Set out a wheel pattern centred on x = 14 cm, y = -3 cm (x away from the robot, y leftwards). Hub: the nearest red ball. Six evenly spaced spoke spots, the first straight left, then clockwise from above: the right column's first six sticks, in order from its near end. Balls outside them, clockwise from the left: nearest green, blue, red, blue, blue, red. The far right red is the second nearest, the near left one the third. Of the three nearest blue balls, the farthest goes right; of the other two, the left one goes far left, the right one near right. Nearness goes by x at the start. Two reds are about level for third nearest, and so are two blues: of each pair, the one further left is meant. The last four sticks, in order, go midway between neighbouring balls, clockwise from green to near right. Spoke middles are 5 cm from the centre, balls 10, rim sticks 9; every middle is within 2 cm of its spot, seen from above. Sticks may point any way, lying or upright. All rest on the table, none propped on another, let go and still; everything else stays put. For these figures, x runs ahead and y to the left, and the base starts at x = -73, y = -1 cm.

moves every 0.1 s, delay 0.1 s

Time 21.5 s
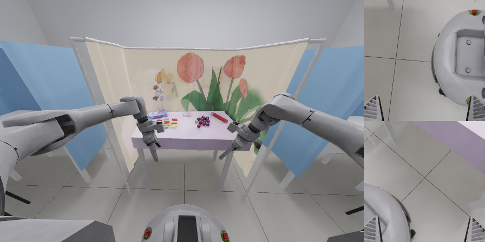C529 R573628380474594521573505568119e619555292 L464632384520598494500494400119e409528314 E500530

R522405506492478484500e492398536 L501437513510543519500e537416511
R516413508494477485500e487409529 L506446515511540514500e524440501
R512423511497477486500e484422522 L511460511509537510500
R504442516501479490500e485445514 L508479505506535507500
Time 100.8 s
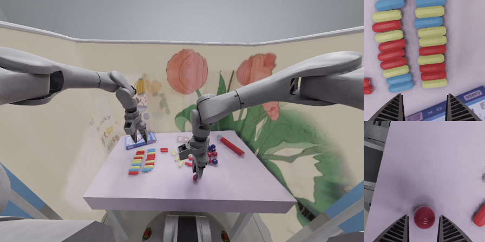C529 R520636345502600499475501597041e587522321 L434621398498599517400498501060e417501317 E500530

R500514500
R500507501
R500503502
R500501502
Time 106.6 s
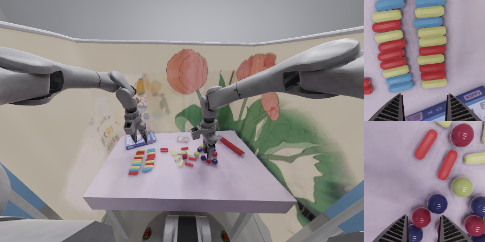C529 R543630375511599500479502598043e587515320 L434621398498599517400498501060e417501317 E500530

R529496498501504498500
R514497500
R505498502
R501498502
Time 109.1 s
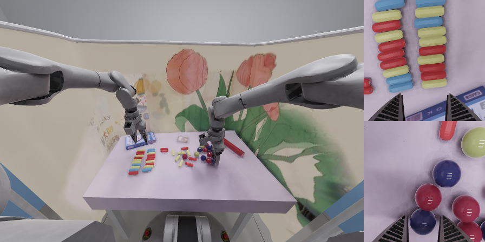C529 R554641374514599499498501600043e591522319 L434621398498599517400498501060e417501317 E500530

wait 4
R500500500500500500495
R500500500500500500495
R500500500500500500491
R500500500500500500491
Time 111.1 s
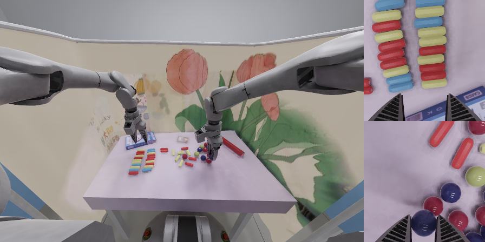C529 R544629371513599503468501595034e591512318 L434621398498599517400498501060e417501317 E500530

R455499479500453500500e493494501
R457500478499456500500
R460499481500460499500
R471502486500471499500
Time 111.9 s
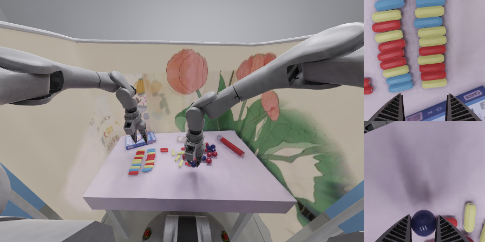C529 R518633361505599512406501535034e584510320 L434621398498599517400498501060e417501317 E500530

R503523501
R502517502
R503511502
R503505503
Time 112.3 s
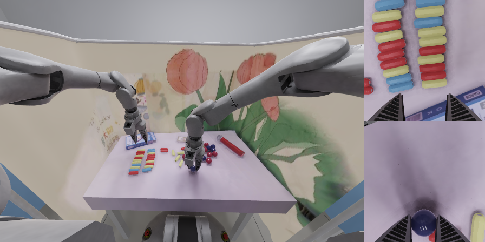C529 R518640361505599511406501535034e583514321 L434621398498599517400498501060e417501317 E500530

R503503503
R503501503
R503501503
R503501503
R503501503
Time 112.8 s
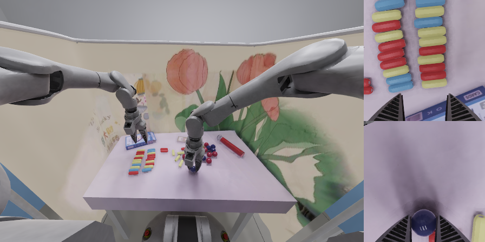C529 R518641361505599511406501535034e583515321 L434621398498599517400498501060e417501317 E500530

R502501502
hold
hold
hold
R500500500500500500514
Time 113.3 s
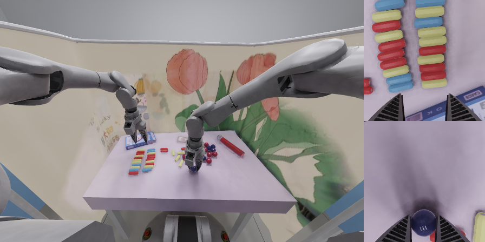C529 R519641361506599512406501535034e583515321 L434621398498599517400498501060e417501317 E500530

R500500500500500500509
hold
hold
hold
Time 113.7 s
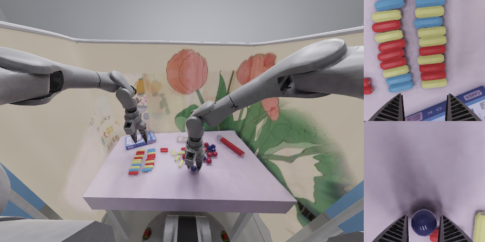C529 R519641361506599512406501535043e583514321 L434621398498599517400498501060e417501317 E500530

hold
R500493500
R500487500
R500477500
R498470499
R500474502501493500500
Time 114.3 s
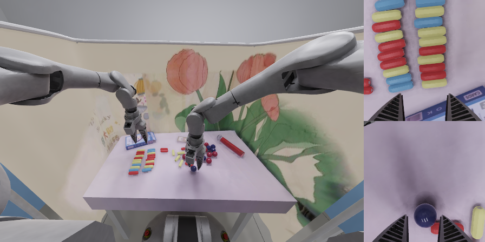C529 R519635362506599512407501535043e584512320 L434621398498599517400498501060e417501317 E500530

R503481505502487500500
R508490509504478501500
R510496512505471501500
R512498513505464501500
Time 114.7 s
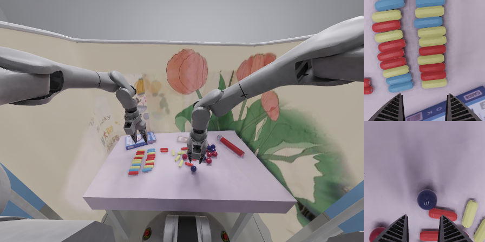C529 R520630365503598517402500517043e587507318 L434621398498599517400498501060e417501317 E500530

R514497516506459501500e524502490
R518497517506457500500e525506490
R515499515506460501500
R512500507503475501500
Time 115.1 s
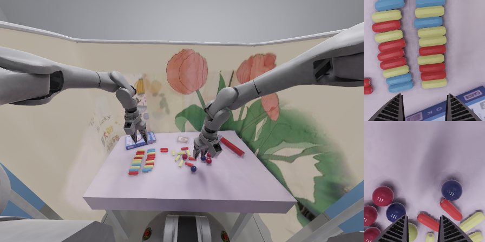C529 R526629373487596526412502452043e597507314 L434621398498599517400498501060e417501317 E500530

R511500507502477501500
R509500507502482500500
R512500509503480500500
R509499507503482500500
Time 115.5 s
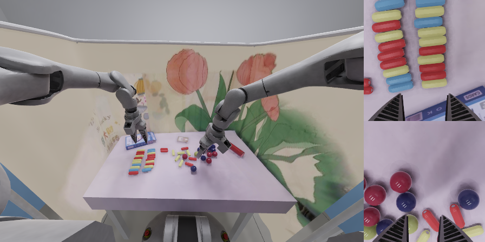C529 R529629376479594525430503429043e601508312 L434621398498599517400498501060e417501317 E500530

R510498509503481500500
R509497514505473501500
R508498512504479501500
R504497509503487501500
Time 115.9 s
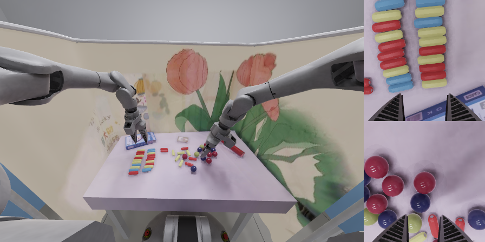C529 R534630380470593521462508408043e605509309 L434621398498599517400498501060e417501317 E500530

R502497506502494501500
R501497504
R500498503
R500498502
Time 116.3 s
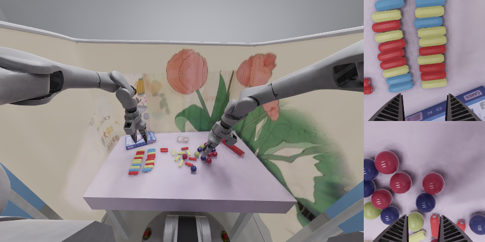C529 R534629381468593520470510405043e606509309 L434621398498599517400498501060e417501317 E500530

R500498502
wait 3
R500510500
R500520500
R501527498
R501528498
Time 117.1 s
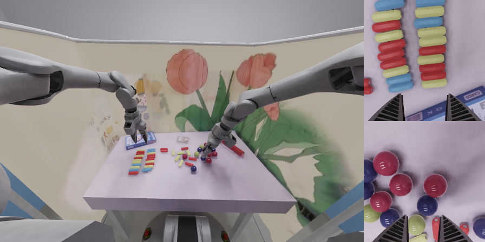C529 R534632382467592521470510405043e605510309 L434621398498599517400498501060e417501317 E500530

R501522498
R501515498
R501508499
R501504500
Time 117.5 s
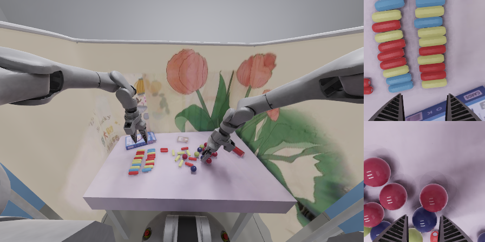C529 R534640381467592520470510405043e605515311 L434621398498599517400498501060e417501317 E500530

R501503500
R501502499
R501502499
R501502500
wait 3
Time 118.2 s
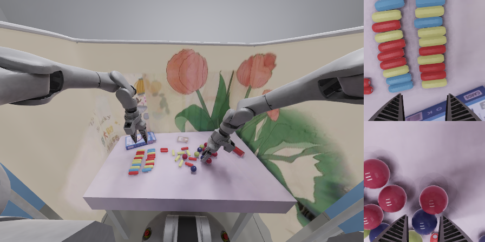C529 R534641381468592520470510405043e605515311 L434621398498599517400498501060e417501317 E500530

hold
R500500500500500500495
R500500500500500500495
R500500500500500500491
R500500500500500500491
R500500500500500500491
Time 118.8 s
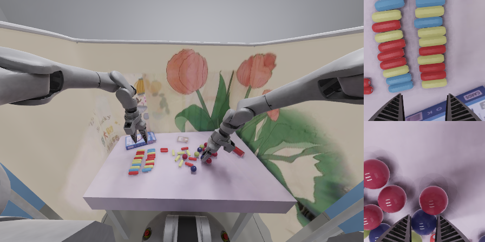C529 R534641381468592520470510405034e605515311 L434621398498599517400498501060e417501317 E500530

R500500500500500500495
R500500500500500500495
R500493500500500500495
R500487500500500500506
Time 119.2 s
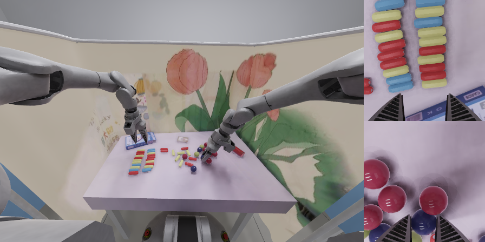C529 R534641381468592520470510405034e605515311 L434621398498599517400498501060e417501317 E500530

R500477499
R500472498
R490475505499499500500
R480481510499498500500
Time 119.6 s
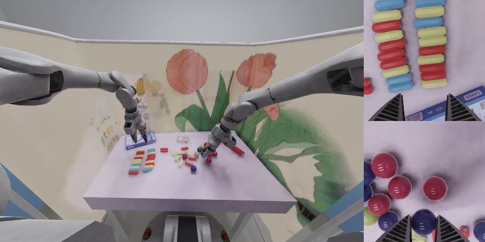C529 R534632382468592520471510405034e604511310 L434621398498599517400498501060e417501317 E500530

R463489520500496500500
R452497524500495500500
R443502526499494500500
R439503527499493500500
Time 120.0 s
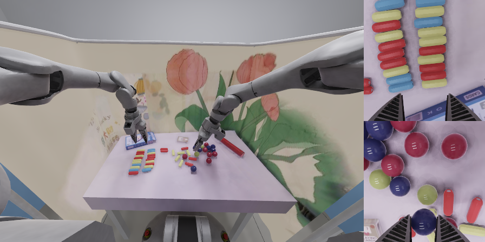C529 R519628392467592519476511404034e592512317 L434621398498599517400498501060e417501317 E500530

R441503526499493500500
R444503523499493500500
R456505517500495500500
R467508510500496500500
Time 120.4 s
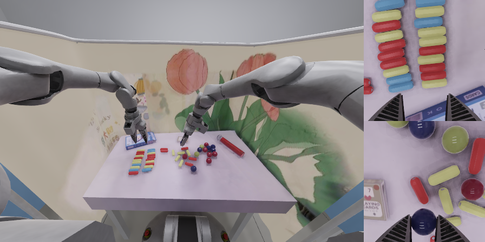C529 R499628404466593515484510402034e570523324 L434621398498599517400498501060e417501317 E500530

R482516502
R492523498
R499525497
R499522498
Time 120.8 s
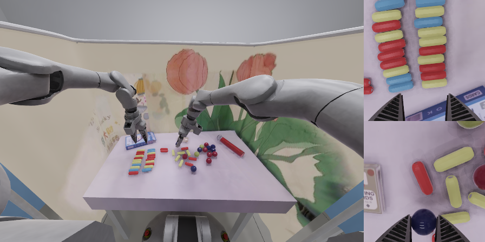C529 R493635406465593514487510401034e560533324 L434621398498599517400498501060e417501317 E500530

R499516498
R499510498
R499505499
R500502499
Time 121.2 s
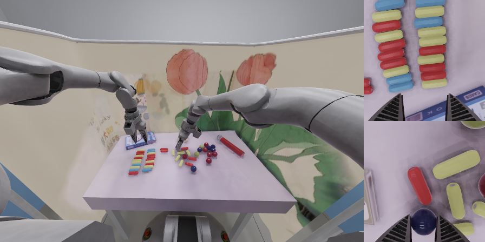C529 R492640406465593514487510401034e558538324 L434621398498599517400498501060e417501317 E500530

hold
hold
hold
R500500499500500501514
R500500499500500501509
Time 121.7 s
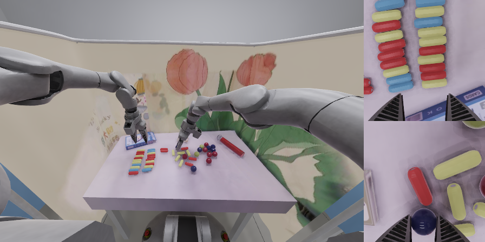C529 R492641406465593514487510401036e558538323 L434621398498599517400498501060e417501317 E500530

hold
R498498501
R498498500
R498499500
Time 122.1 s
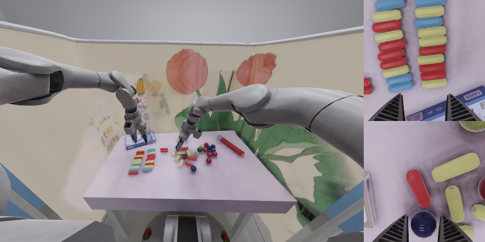C529 R493641406465593514487510401043e559538324 L434621398498599517400498501060e417501317 E500530

R499493500
R499486500
R500477501
R502472501
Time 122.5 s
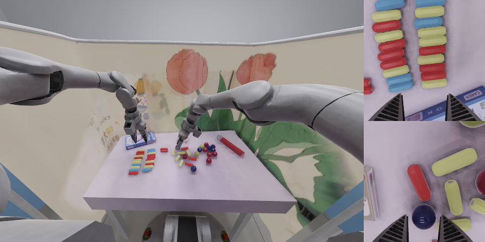C529 R492637406464592514487510401043e560534324 L434621398498599517400498501060e417501317 E500530

R507476498499508500500
R513482495497514500500
R525491491495525499500
R532497489495534500500
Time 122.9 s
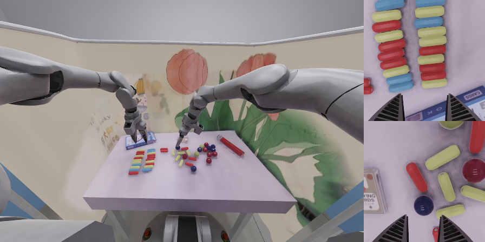C529 R494629404465592517472507404043e565526325 L434621398498599517400498501060e417501317 E500530

R539501484494538500500
R530501487495524499500
R529502488495523499500
R520500491496521500500
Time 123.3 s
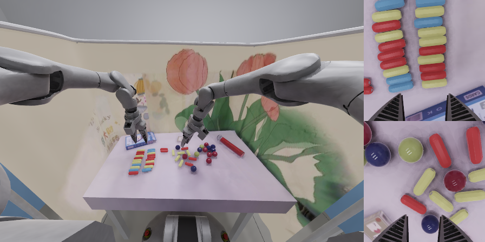C529 R505629400473593524437502422043e575522324 L434621398498599517400498501060e417501317 E500530

R527503487495524500500
R521503488496520500500
R526502488495526501500e526509494
R518501491496521501500e519508495
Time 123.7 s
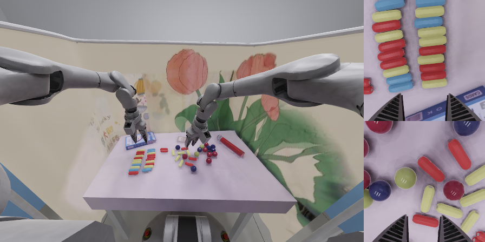C529 R514628396482595527412497452043e583522322 L434621398498599517400498501060e417501317 E500530

R523504489496522500500
R526503486495530501500
R525502490496526501500
R519501495498517500500
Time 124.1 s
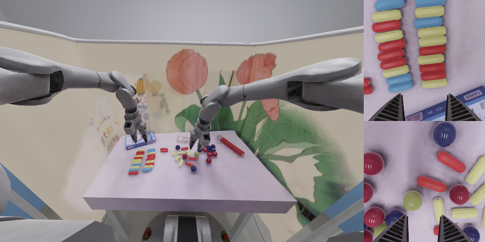C529 R523629391490596526401493488043e591524319 L434621398498599517400498501060e417501317 E500530

R509501497499508500500
R504501498
R502501498
R501501498
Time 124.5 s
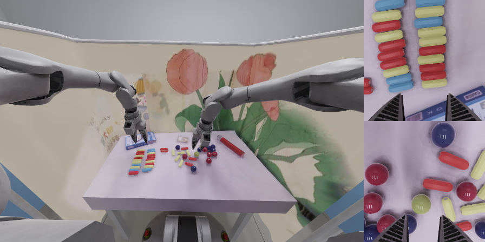C529 R526629390492596526400492499043e594524318 L434621398498599517400498501060e417501317 E500530

R501501498
R502501498
hold
hold
hold
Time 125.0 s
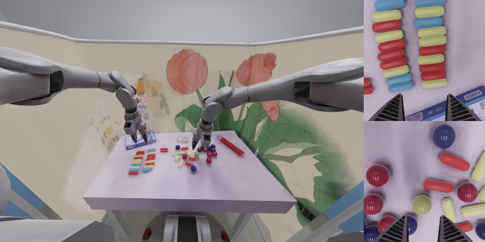C529 R526629390492596525400492499043e594525318 L434621398498599517400498501060e417501317 E500530

hold
R500510500500504500500
R500520499500508500500
R499527497499505500500
R498528497
R499521499
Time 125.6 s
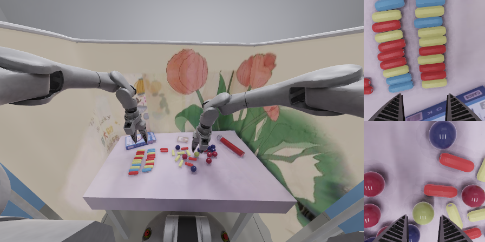C529 R526636390494596526400492506043e594528318 L434621398498599517400498501060e417501317 E500530

R500514500
R500506501
R500503501
hold
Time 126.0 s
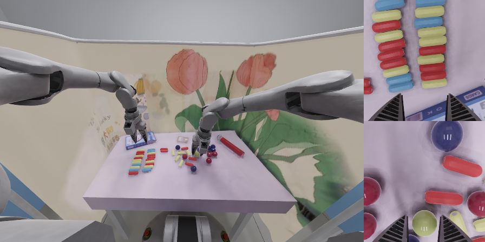C529 R526640389494597525400492506043e593530318 L434621398498599517400498501060e417501317 E500530

hold
hold
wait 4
R500500500500500500495
R500500500500500500495
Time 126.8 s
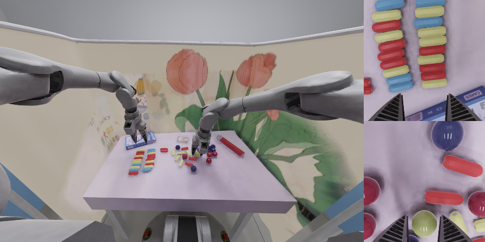C529 R526641390494597525400492506041e593531318 L434621398498599517400498501060e417501317 E500530

R500500500500500500491
R500500500500500500491
R500500500500500499491
R500500500500500500495
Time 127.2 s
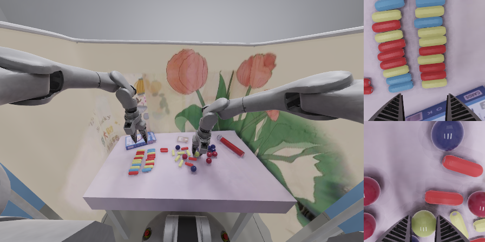C529 R526641390494597526400492506033e593531318 L434621398498599517400498501060e417501317 E500530

R500500499500500500495
R500493499500500500495
R499487499500500500506
R499476500
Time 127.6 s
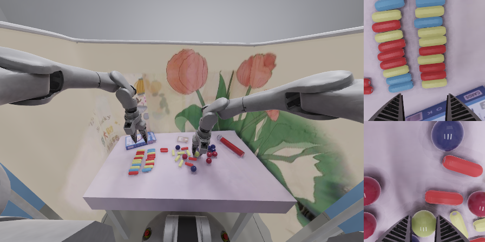C529 R527640390494597526400493506033e593530318 L434621398498599517400498501060e417501317 E500530

R498469500
R482473498500501500500
R466480495500503500500
R443489491501506500500
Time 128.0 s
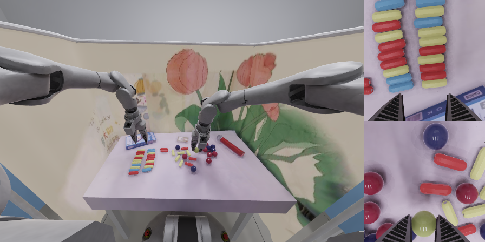C529 R523631389495597525401493508033e590526319 L434621398498599517400498501060e417501317 E500530

R429495489501508500500
R422500485500508500500
R423502485499508500500
R439505487499506500500
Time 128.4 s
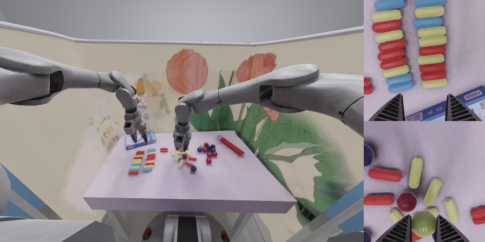C529 R496628387499596527402493520033e572528324 L434621398498599517400498501060e417501317 E500530

R456508489500504500500
R477515493
R491521495e490504498
R498522498e495503499
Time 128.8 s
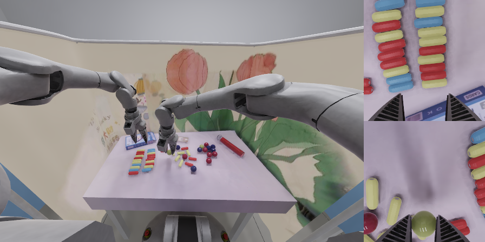C529 R482633384500596527403493525033e557533324 L434621398498599517400498501060e417501317 E500530

R497516500
R498513500
R499510499
R499504500
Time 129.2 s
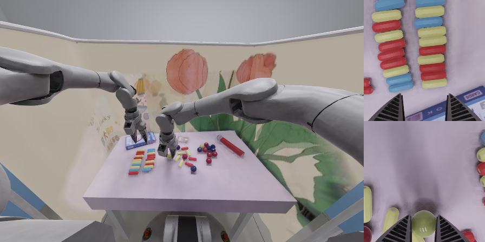C529 R481640384500596527403493525033e556535324 L434621398498599517400498501060e417501317 E500530

hold
hold
hold
hold
R500500500500500500514
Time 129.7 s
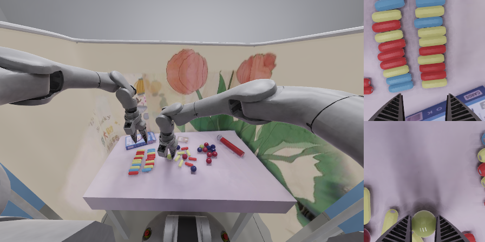C529 R481640384500596527403493525033e555536324 L434621398498599517400498501060e417501317 E500530

R500500500500500500509
hold
hold
hold
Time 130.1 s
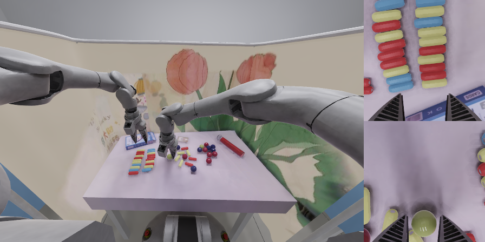C529 R481640384500596527403493525042e555535324 L434621398498599517400498501060e417501317 E500530

hold
R500494500
R500487500
R500477499
R499471499
R510475499500497500500
R520480498500494499500e522471503
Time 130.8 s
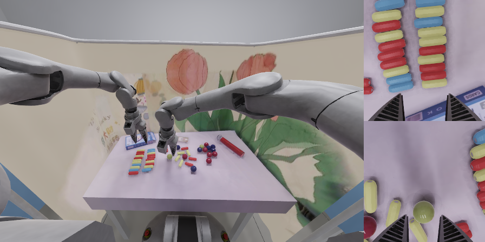C529 R482633384500596527403493524042e558531324 L434621398498599517400498501060e417501317 E500530

R539488497501490497500e535469502
R551492497502487496500
R564495495502484496500
R570495493502482495500
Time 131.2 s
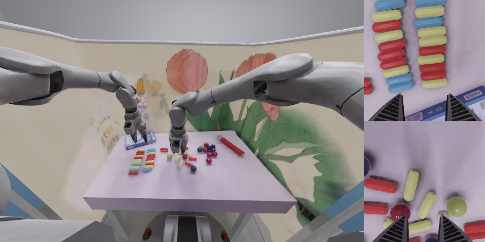C529 R496630382500596528401497512042e569522324 L434621398498599517400498501060e417501317 E500530

R573494493502483495500
R571494493502483495500
R564495493502484496500
R556495493501486497500e545496475
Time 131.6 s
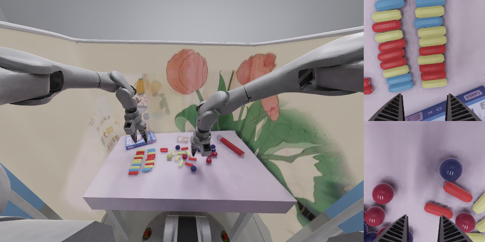C529 R528630378500595532402506482042e594513317 L434621398498599517400498501060e417501317 E500530

R540495495501491498500e533501481
R528497495500494498500
R513498497500497499500
R503498499
